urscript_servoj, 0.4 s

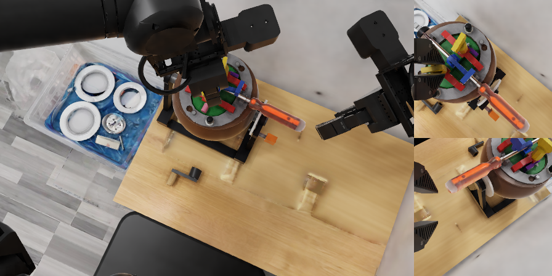R joints -146 -19 150 -89 -112 50 44, 467 -142 237, -7 24 -97, 82 -55 -19, 43. L joints 31 162 47 -94 138 68 1, 429 89 255, 13 -4 -99, -76 -65 -8, 14. Camera 211 -4 884, 21 9 -97, 42 -91 0
servoj([-2.5561, -0.3319, 2.6193, -1.5606, -1.9597, 0.8788, 0.7766]) # right
rq_move(152) # right
servoj([0.5465, 2.8187, 0.8200, -1.6331, 2.4151, 1.1869, 0.0242]) # left
rq_move(222) # left

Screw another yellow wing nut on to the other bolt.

servoj([0.6336, 2.7456, 1.0055, -1.7184, 1.9313, 1.2462, -0.2964]) # left
rq_move(231) # left
